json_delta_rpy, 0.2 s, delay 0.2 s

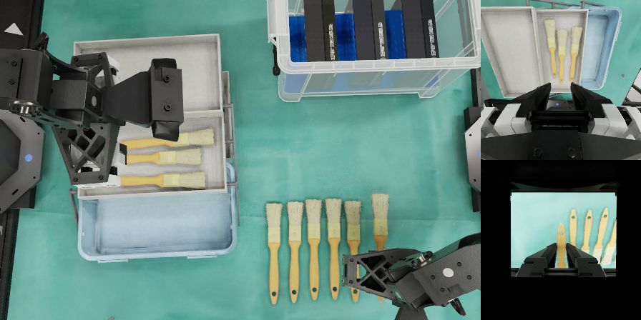R -191 -205 63, -3 2 -100, 7 100 2, 13. L -12 174 226, 0 -11 -99, -100 -7 1, 35. Camera -150 0 799, 18 3 -98, 1 -100 -2

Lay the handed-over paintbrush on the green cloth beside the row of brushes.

{"right": {"position": {"x": -0.7, "y": -0.4, "z": -9.0}, "rotation": {"roll": -0.1, "pitch": -0.1, "yaw": 0.2}, "grip": 0.00}, "left": {"rotation": {"roll": 0.4, "pitch": 0.0, "yaw": 0.0}}}
